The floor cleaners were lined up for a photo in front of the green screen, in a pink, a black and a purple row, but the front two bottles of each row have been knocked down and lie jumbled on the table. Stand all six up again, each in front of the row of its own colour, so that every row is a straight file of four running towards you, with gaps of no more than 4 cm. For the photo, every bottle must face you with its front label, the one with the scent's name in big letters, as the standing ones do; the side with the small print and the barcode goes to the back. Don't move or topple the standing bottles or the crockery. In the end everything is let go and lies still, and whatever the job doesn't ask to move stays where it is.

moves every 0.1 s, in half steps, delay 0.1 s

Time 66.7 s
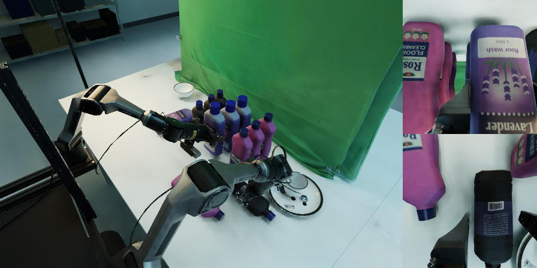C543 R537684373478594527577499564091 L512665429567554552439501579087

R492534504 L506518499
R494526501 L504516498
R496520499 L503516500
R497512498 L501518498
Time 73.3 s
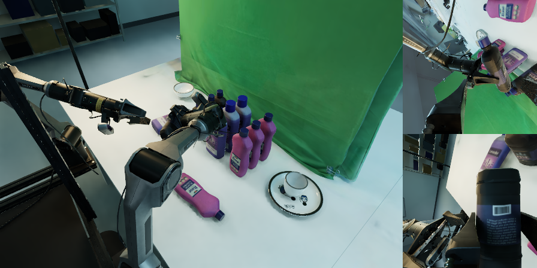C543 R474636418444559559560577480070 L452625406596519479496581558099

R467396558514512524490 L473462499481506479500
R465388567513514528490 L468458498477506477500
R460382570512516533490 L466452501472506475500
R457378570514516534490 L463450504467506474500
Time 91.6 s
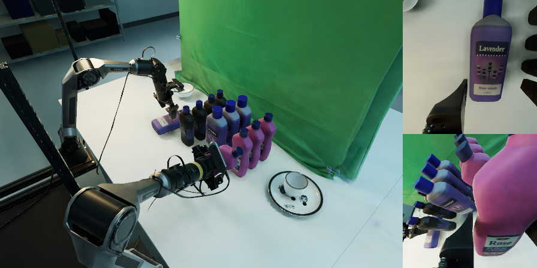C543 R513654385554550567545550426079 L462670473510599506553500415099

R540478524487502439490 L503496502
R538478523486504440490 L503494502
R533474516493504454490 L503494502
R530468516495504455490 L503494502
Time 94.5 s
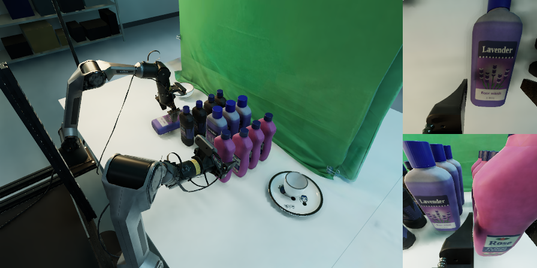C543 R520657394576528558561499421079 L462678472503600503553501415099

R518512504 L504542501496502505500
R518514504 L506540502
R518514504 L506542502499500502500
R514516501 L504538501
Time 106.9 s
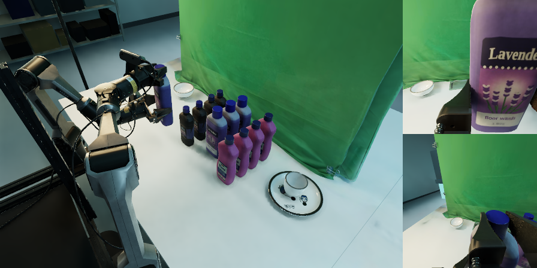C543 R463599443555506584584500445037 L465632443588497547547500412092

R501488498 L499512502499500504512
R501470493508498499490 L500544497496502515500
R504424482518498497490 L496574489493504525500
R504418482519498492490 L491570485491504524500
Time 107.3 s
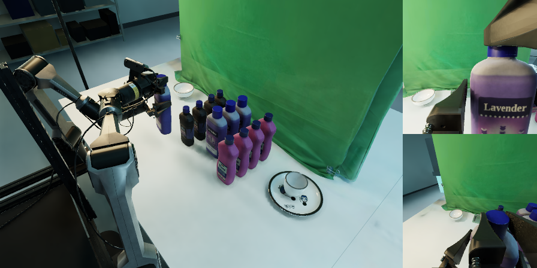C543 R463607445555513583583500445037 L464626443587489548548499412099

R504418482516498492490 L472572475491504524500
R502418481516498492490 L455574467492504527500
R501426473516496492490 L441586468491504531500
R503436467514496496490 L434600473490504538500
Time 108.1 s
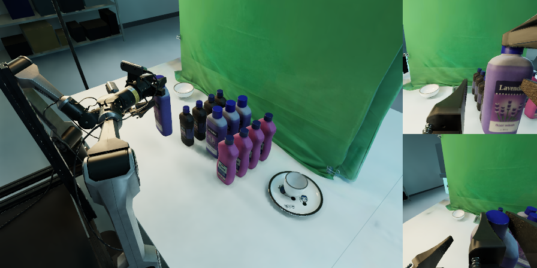C543 R462606435545510589589499455037 L449627442588491548547493412099

R519500418510484503490 L481654531475512564500
R525502420512486502490 L476648537471506566500
R531504425513486503490 L471644533469504568500
R541504433513490503490 L470636528468504566500
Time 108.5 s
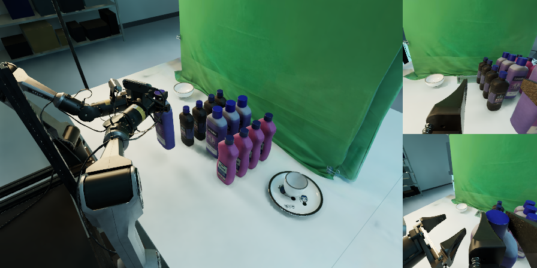C543 R464614421531512594595500469037 L446634452587511548549494413099

R565504444511500499490 L466622527466500565500
R583500454514506496490 L458614528465498567500
R583490464515510497490 L459608519466498562500
R590482480518514497490 L453600514463496563500
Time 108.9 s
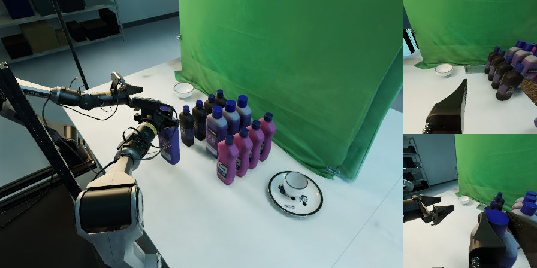C543 R471622414526516595597498474037 L442636460582526551554497416099

R595474493522518497490 L453594508459498562500
R577460497524518499490 L458592495462496554500
R563454501524518499490 L460596489466496549500
R565456505524518499490 L454594494467492551500
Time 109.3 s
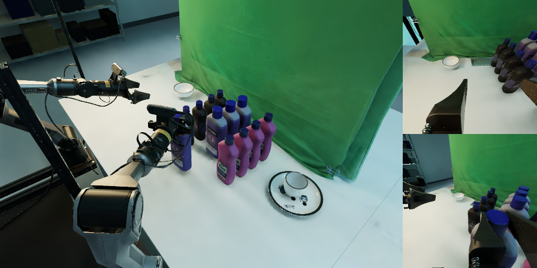C543 R480626413528518594596496472037 L439634464577540551556499417099

R571462510526518500490 L449590500467490551500
R572460512526518500490 L447588499466488549500
R567454512528518497490 L449590493465490547500
R557442512531516496490 L453592488468492544500
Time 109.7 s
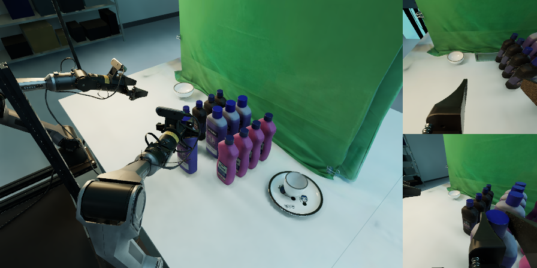C543 R486631414530521593595497470037 L436633467570548552560501420099

R553436511532516498490 L458594485469494539500
R548438510531516496490 L461594484470496538500
R547440509531516496490 L462592483470496535500
R545440508531514496490 L467592481470496535500
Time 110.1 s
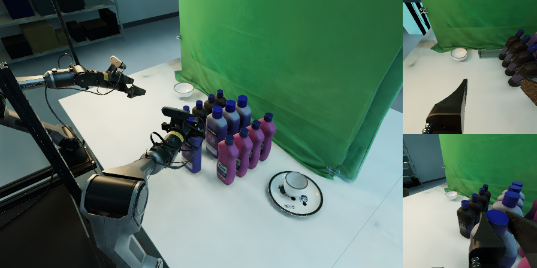C543 R490631416532519593595498468037 L434632469566552554561503421099

R545442508528514497490 L469592478469498532500
R544444509528514497490 L472594478471498530500
R538444507528514497490 L473596476471498530500
R533444503528512497490 L474596474471498530500
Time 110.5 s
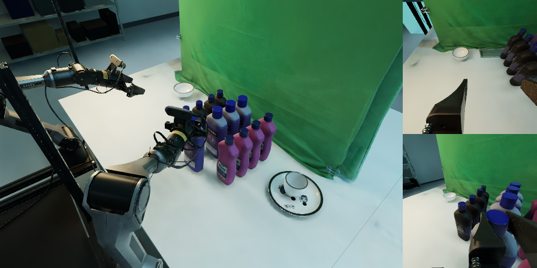C543 R492631417533518593594498467037 L433632469566553554562503422099

R529444502527512496490 L473596476471498530500
R529444502527512496490 L473588479473498527500
R529444502527512496490 L479568481480500522500
R529444502527512496490 L486546486485500516500
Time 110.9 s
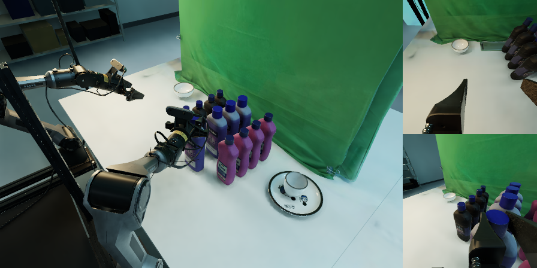C543 R493631417533518593594498467037 L431640467561562550562501422099

R527446501525512497490 L489526491491500511500
R521446499524510496490 L494512495495500506500
R514448498522506495490 L497504498
R508454499519504495490
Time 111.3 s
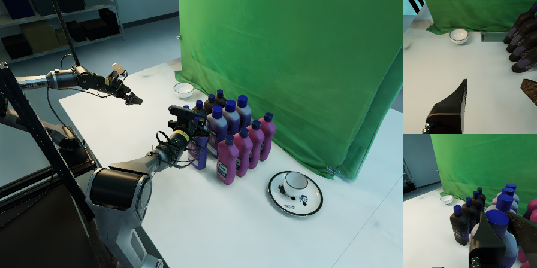C543 R496628417537512592593500462037 L429643466558567547562501422099

R503464500514502496490
R500478500507500498490
R498490499
R497496498
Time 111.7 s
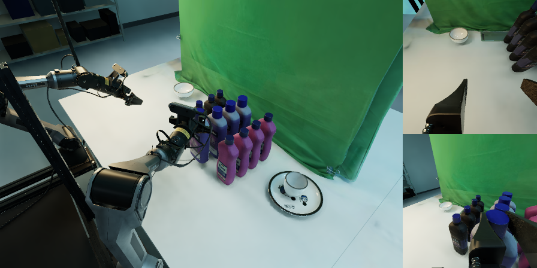C543 R496625418538508592592500462037 L429643466558567547562501422099

hold
hold
hold
hold
hold
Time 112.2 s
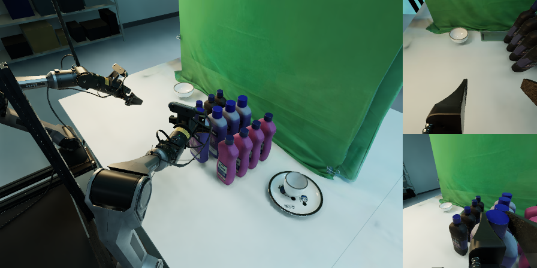C543 R496624417538507592592500462037 L429643466558567547562501422099

R500504500
R500504500
hold
hold
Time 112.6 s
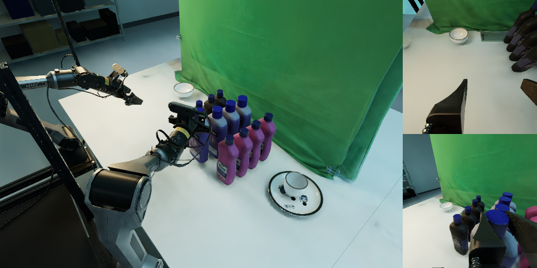C543 R496625418538508592593501462037 L429643466558567547562501422099

hold
R506504499
R508506499
R516514500
R521524499497498500490
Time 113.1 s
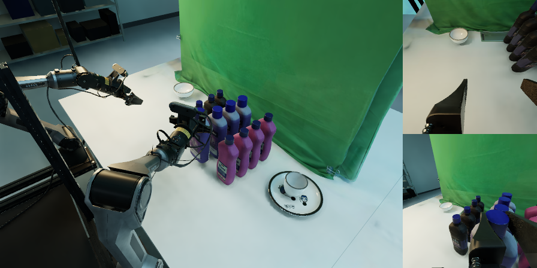C543 R498625417538507592593501462037 L429643466558567547562501422099

R522532502
R518540504496498499490
R512534504
R508530503
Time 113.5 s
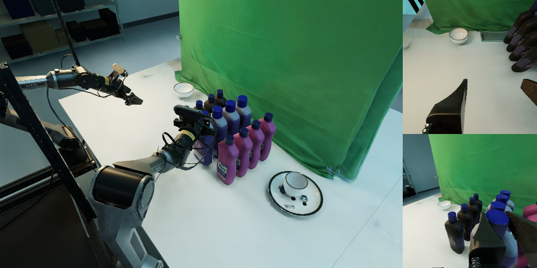C543 R500629417537509593593499463037 L429643466558567547562501422099

R505526504
R503518502
R503518502500500503490
R503522502
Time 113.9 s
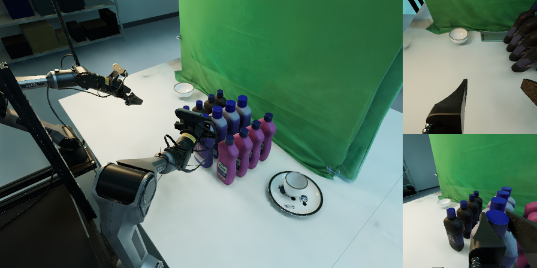C543 R500631417536509593593500464037 L429643466558567547562501422099

R503520502
R501522506497502500490
R498526509496502502490
R498526509
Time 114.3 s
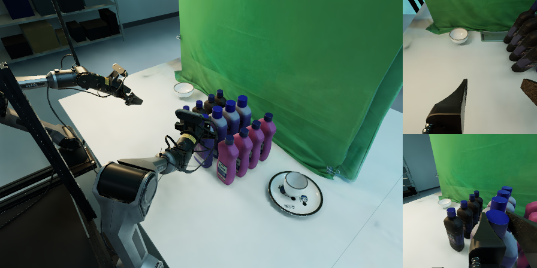C543 R500631417536509593593500464037 L429643466558567547562501422099

R499524507495502503490
R501524506495502503490
R501524506495500503537
R501524506495500503537
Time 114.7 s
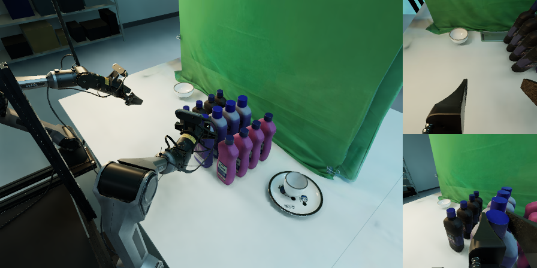C543 R501626418537502593593500463052 L429643466558567547562501422099

R501526506495502503530
R496582502475500509511
R497606500467500512500
R497596500468500511500
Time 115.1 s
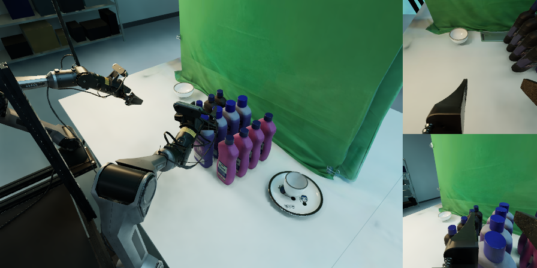C543 R501623418537497593593501463073 L429643466558567547562501422099

R497574500475500509500
R497542500485498506500
R498520499493498502500
R500506500
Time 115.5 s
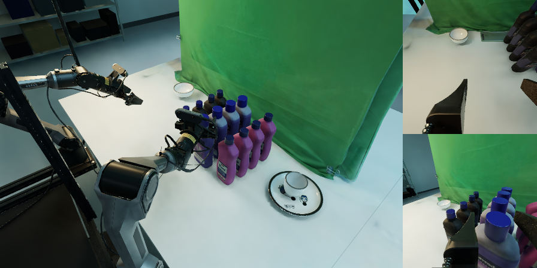C543 R500632418537508593593500463073 L429643466558567547562501422099

hold
hold
R497494495
R496488489
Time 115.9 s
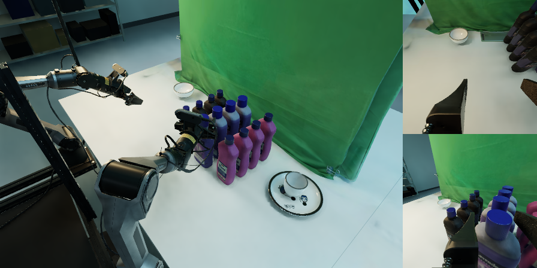C543 R500632418536509593593500463073 L429643466558567547562501422099

R490474474
R486458460
R478452444500500503500
R474454430498500506500
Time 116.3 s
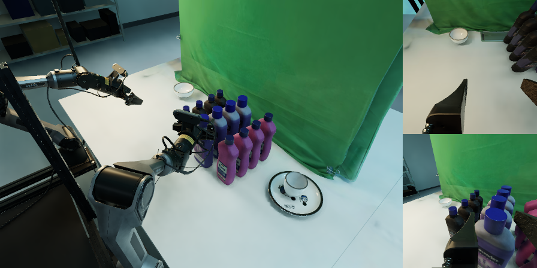C543 R498629413536510593593500464073 L429643466558567547562501422099

R471476421493500512500
R471496418489500517500
R475506432488500516500
R480518433486502517526
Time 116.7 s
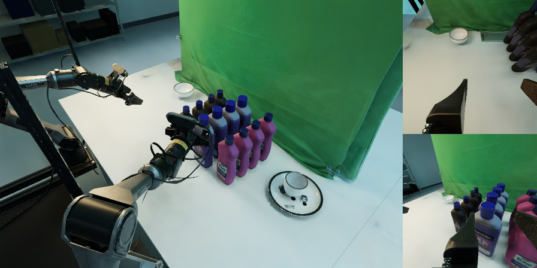C543 R493628399534520592593505464079 L429643466558567547562501422099

R483526428485504519526
R485530422484504520514
R493534423481506521500
R499538420478510521500
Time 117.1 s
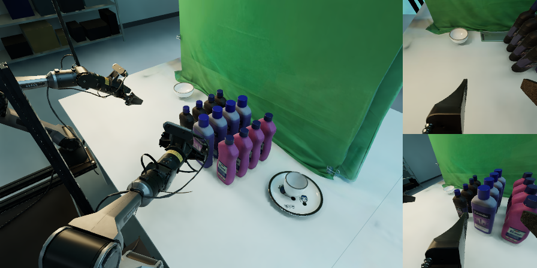C543 R491633387533534588591512461098 L429643466558567547562501422099

R502534430479510517500
R509536428475512516500
R516534428472514516500
R514524444477512513500
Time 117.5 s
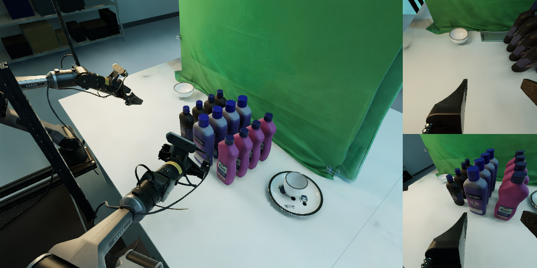C543 R492640377534548581588514454098 L429643466558567547562501422099

R517516450477512510500
R522506456479512507500
R524500460481512505500
R518496474488508503500
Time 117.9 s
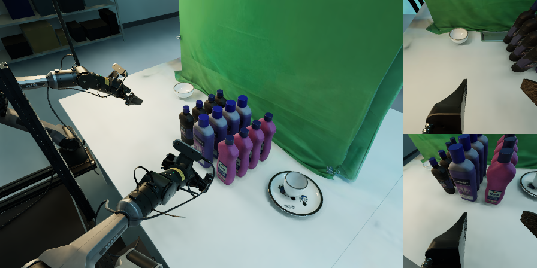C543 R495645369536563569583511446098 L429643466558567547562501422099

R517492478489506501500
R516490480492506501500
R517490482492506501500
R515492484492504501500
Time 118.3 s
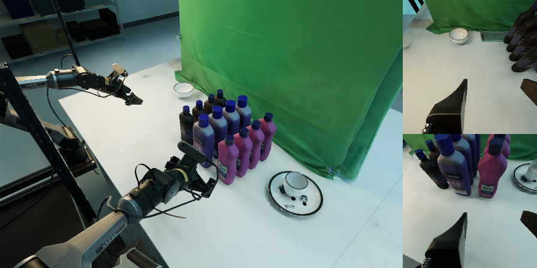C543 R497645366536568564581510443098 L429643466558567547562501422099

R514492486493504499500
R510492490
R511492493494502501500
R513492490493502499500
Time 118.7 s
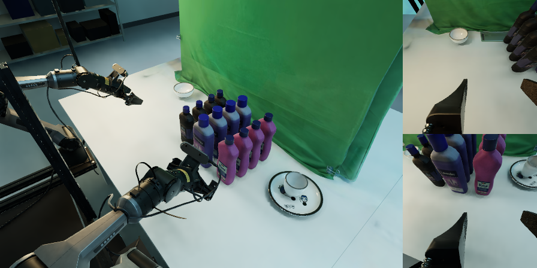C543 R498645363537571560580508441098 L429643466558567547562501422099

R512492492496502499500
R508492496
R507490501
R505490504
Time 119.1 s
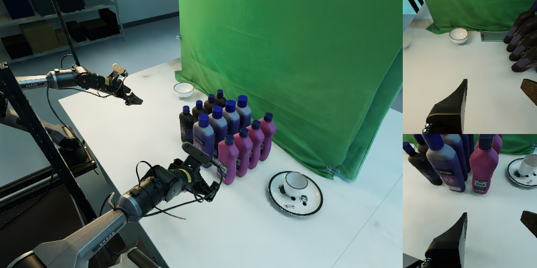C543 R499645362537572559580507440098 L429643466558567547562501422099

R505490504
R505490504
R503492502
R502494501
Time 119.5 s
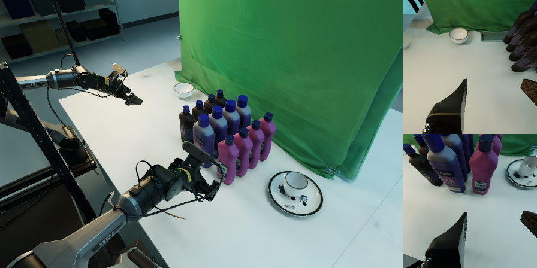C543 R499644363538571559580507440098 L429643466558567547562501422099

hold
hold
hold
hold
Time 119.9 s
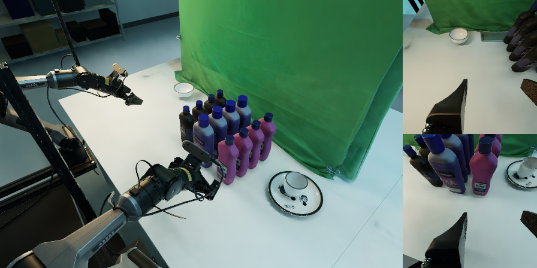C543 R499644363538571559580507440098 L429643466558567547562501422099

hold
hold
hold
hold
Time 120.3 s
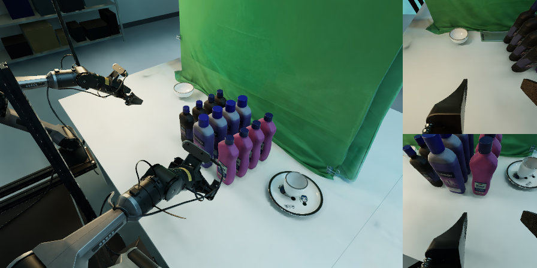C543 R499644363538571559580507440098 L429643466558567547562501422099

hold
hold
hold
hold
